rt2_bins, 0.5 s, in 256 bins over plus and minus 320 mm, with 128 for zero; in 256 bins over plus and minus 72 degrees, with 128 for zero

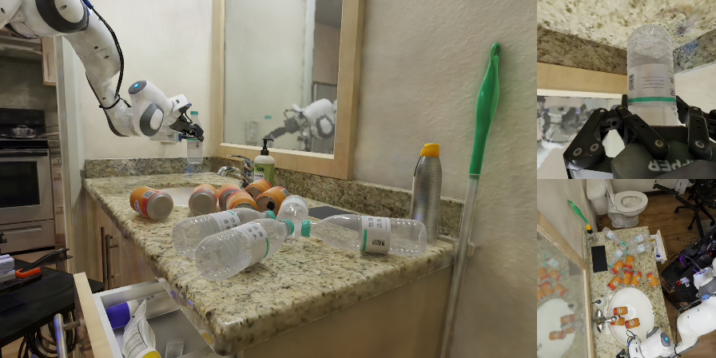R 851 -41 168, 86 -5 -50, 7 100 2, 62. Camera -294 -838 211, 92 38 -15, 38 -92 3

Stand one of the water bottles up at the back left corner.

0 147 127 117 128 128 128 188
